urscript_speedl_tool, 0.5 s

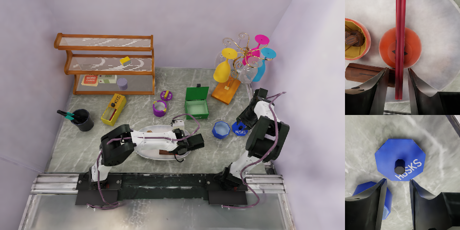R 432 919 454, 18 97 17, 69 0 -72, 33. L 61 927 327, -7 84 53, 99 0 12, 28. Camera 976, 4 87 48, 100 -5 0

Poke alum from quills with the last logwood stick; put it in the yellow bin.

speedl(in_tool([-0.116, -0.093, -0.155, 0.67, 0.07, -0.64]), a=5) # right
rq_move(107) # right
speedl(in_tool([-0.004, -0.002, 0.000, 0.00, -0.01, 0.01]), a=5) # left
rq_move(255) # left
